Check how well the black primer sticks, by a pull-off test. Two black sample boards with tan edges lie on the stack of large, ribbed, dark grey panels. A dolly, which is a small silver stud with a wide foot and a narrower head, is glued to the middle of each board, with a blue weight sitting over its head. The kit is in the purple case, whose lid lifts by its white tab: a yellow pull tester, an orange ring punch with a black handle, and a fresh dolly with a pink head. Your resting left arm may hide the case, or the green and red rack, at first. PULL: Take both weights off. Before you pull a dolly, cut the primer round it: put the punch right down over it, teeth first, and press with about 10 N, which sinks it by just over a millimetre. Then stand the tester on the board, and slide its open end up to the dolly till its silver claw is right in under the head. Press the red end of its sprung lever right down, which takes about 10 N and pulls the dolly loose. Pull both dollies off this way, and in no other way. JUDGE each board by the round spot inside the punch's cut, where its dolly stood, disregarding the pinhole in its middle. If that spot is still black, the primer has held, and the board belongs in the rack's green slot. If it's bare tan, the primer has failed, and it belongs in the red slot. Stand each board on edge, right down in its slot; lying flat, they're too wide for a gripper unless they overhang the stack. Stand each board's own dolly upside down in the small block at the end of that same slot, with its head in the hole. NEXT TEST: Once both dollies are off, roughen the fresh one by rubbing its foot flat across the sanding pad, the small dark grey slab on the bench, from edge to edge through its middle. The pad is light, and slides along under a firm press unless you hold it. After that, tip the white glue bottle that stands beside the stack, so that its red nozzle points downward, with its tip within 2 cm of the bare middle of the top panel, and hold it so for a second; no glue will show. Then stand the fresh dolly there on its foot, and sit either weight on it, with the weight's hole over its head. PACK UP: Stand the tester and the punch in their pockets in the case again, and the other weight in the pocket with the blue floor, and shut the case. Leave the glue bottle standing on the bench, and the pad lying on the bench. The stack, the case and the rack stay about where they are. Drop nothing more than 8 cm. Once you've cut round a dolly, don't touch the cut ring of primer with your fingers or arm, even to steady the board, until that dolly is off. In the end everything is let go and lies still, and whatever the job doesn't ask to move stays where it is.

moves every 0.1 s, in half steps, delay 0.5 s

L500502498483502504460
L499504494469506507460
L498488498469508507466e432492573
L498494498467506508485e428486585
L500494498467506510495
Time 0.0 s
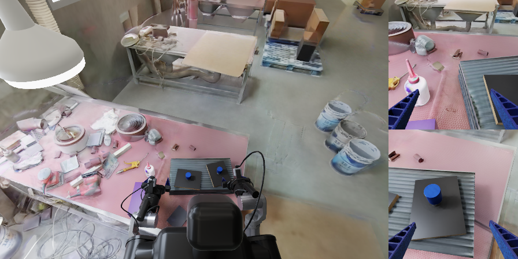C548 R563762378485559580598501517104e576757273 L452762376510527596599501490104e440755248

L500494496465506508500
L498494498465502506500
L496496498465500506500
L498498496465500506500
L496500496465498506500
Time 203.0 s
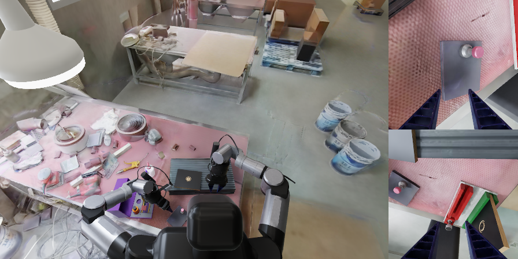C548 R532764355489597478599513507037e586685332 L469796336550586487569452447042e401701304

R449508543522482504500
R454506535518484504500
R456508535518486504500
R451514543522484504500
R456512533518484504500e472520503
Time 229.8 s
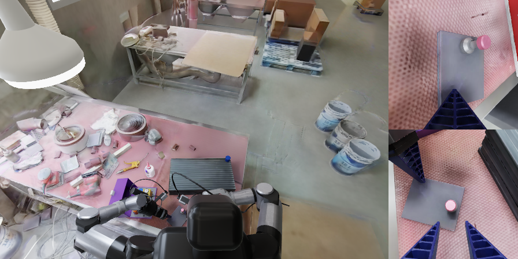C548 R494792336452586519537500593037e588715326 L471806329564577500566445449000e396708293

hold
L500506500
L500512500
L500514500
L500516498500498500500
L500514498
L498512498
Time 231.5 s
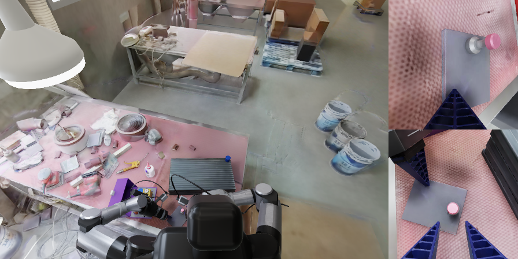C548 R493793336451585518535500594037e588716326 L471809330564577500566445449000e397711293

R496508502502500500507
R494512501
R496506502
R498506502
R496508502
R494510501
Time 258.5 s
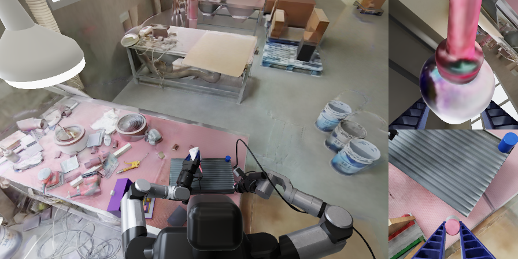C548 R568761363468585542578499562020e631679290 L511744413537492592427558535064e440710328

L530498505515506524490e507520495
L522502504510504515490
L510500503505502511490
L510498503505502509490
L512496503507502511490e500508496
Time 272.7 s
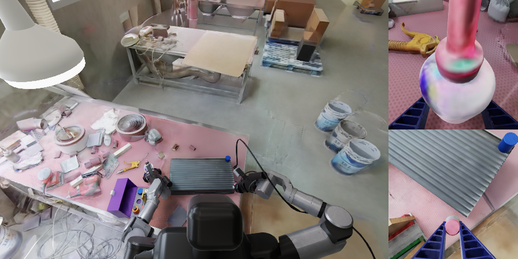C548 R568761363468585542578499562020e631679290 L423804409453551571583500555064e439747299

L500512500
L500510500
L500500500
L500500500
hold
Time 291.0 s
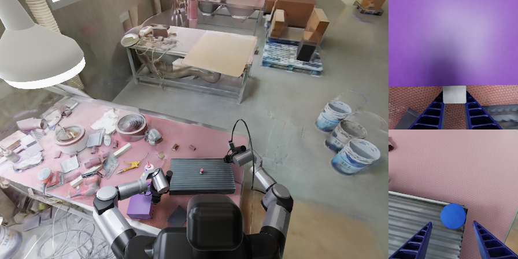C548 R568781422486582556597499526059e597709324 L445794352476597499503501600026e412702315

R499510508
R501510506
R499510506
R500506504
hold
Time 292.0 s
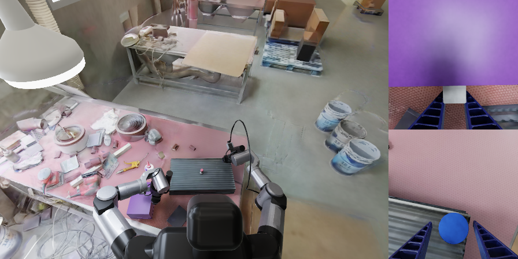C548 R567785425486582556597499526059e592711326 L445794352476597499503501600026e412702315

hold
R500500500498502500494 L496500500500500502530
R500500500498502502494 L496500500500500502530
R500502498500500502488 L504500502500502498519
R502502498500500500488 L504500502
R502502498500500500488 L504500502
R502500500500500500488 L506498503
R502500500500500500488 L506498503
R502500500500500500488 L506500503
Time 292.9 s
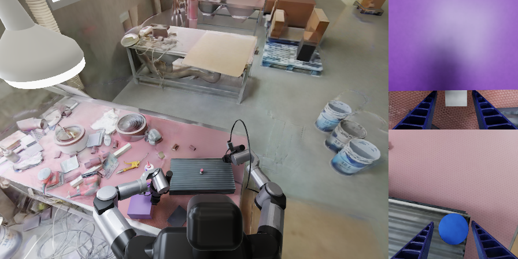C548 R567785425486582555597500525050e591711327 L444794352474597499503502600054e412702315

R502500498500500500488 L508500503
R502500498500502500494 L508498503
R502500500500502500494 L506498503
R502488500500500500494 L506500503
R502476500500500500504 L508500503
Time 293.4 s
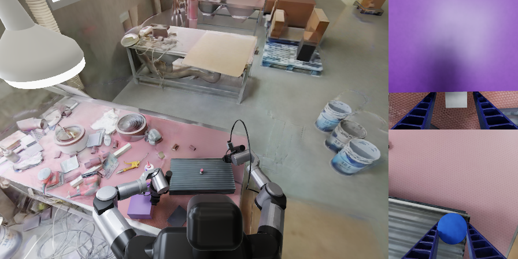C548 R567785425486582555597499526036e592711326 L443794352474597499503502600054e411702315

R494458497 L508498503
R485448494502498500500 L508498503
R464462480502490500500 L512474503
R447478466500486500500 L518448502
R452490463500488500500 L519444508
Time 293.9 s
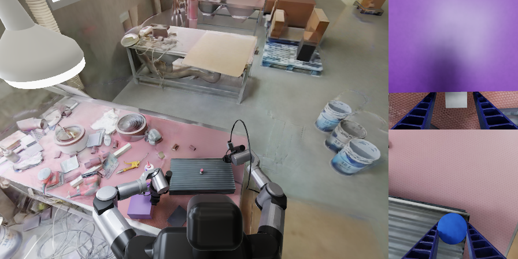C548 R568783424486583555597499525036e593710326 L443794352474597499503502600054e411701315

R454492463500490500500 L519446506
R450494458500488500500 L518444504
R444496458500486500500 L519442506
R448496458500486498500 L513466506
R446494458500486498500e503516494 L510488505
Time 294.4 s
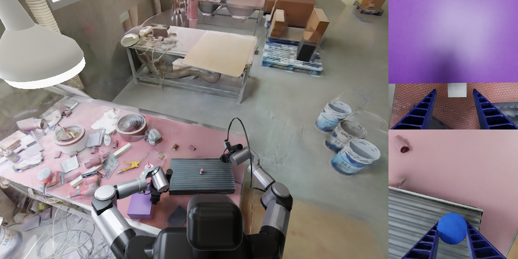C548 R558775418482582554595500532036e598707325 L445787352474597498503502600054e411698315

R446494460500488500500e501518494 L506498501
R442492459502488502500 L506498501
R444490460502488500500 L506498503
R450494460500488500500 L504498502
R468498476500492500500 L506498503
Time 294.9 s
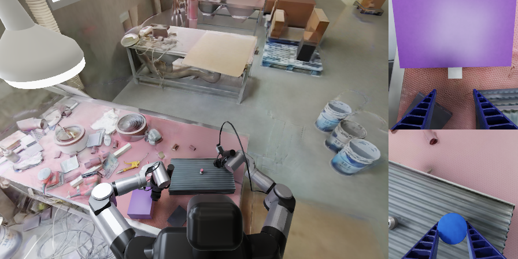C548 R545774407477583551590499543036e600708323 L447777352474597499503502600054e411694316

R476496483500494500500 L506498503e504484504
R476496481 L506498503e504484504
R472494481502494500500 L504496504
R477494485502494500500 L506498503
R483496488 L506498503
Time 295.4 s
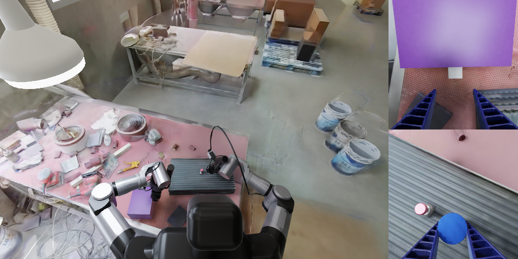C548 R532773398471582549586500551036e599710323 L447777352474597499503502600054e411693316

R487496491500498500500 L506498503
R489496493 L506498503
R489496495502496500500 L506498503
R487496493 L504498502
R489496493
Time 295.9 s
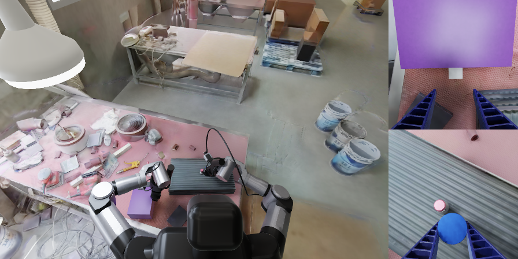C548 R527773394470582548584500554036e598711323 L447777352474597499503502600054e411692316

R492498495500498500500
R496498500
hold
hold
hold
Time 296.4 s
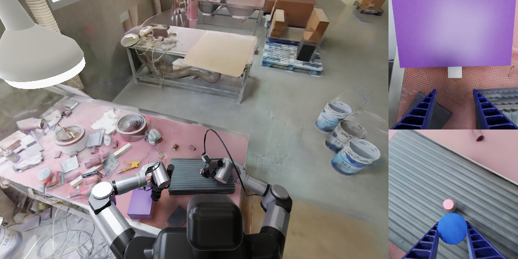C548 R524772391468582547583500556036e597711323 L447777352475597499503502600054e411692316

hold
R497498506
R495500510
R493500509
R493500509
R491500509
R493500509
R493500511
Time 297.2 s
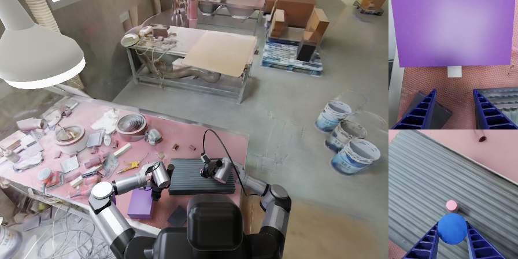C548 R523772392468582547582499557036e596711324 L448777352475597499503502600054e411692316

R493500511
R491500509
R491500509
R493500511
R493500509
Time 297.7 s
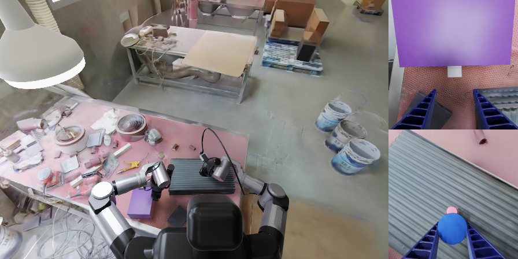C548 R521772395468582547582499557036e594711325 L448777352475597499503502600054e411692316

R493504509
R493506509
R497508506
R498510502
R500512500
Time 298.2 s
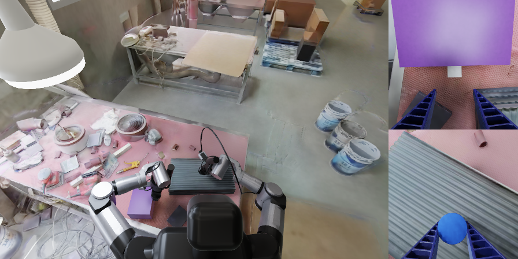C548 R519773397468582547582499557036e591711326 L448777352475597499503502600054e411692316

R502514500
R502510500
R500512500
R500514500
R502514500
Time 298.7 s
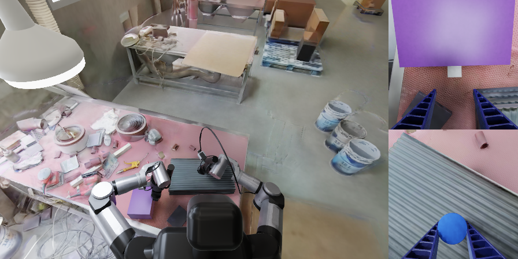C548 R518775398468582547582499557036e590712327 L448777352475597499503502600054e411692316

R502514500
R500514500
R500514498
R500508500
R502504500
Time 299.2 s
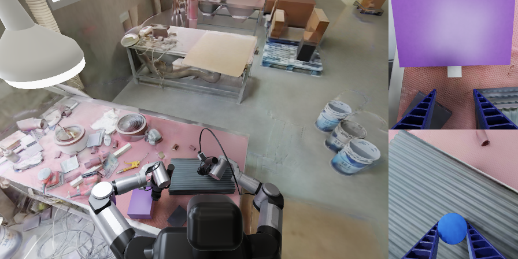C548 R518777398468582547582499557036e589713326 L448777352475597499503502600054e411692316

hold
hold
R502502500500500500526
R502502500500500500526
R502502500500500500517
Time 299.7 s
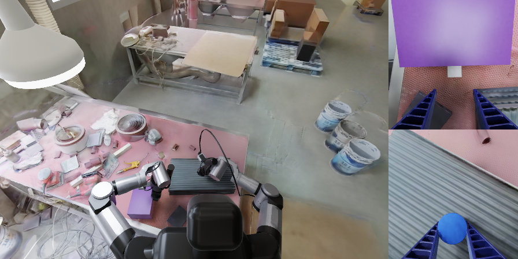C548 R518779398468582547582499557036e589714326 L448777352475597499503502600054e411692316

hold
hold
hold
hold
R504490496
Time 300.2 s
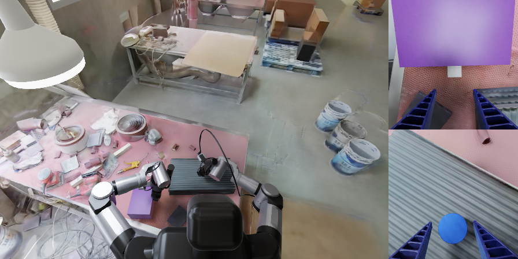C548 R518779398468582547582499557061e589714326 L448777352475597499503502600054e411692316

R507478493
R507462487
R508452485
R510438481
R513428477
R505452489
R498484498
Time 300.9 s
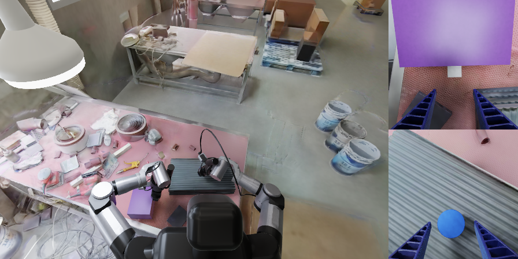C548 R520776396468583547582499557061e591712326 L448777352475597499503502600054e411692316

hold
hold
hold
hold
hold
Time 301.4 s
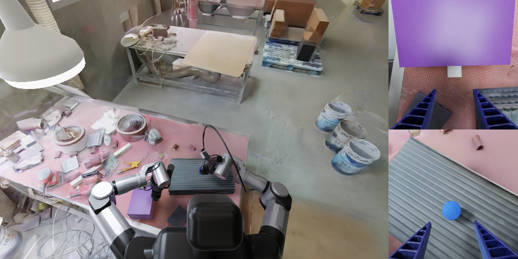C548 R522764393468582547582499557061e596707325 L448777352475597499503502600054e411692316

hold
hold
hold
hold
hold
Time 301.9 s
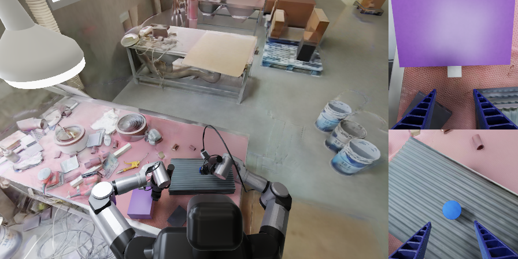C548 R522764393468582547582499557061e596707325 L448777352475597499503502600054e411692316

hold
hold
hold
hold
hold
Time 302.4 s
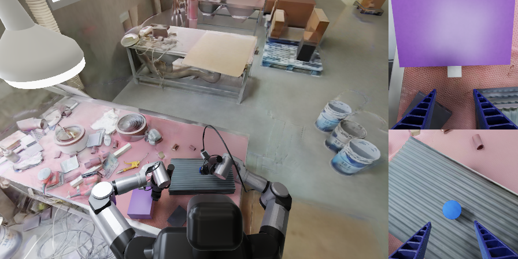C548 R522764393468582547582499557061e596707325 L448777352475597499503502600054e411692316

done
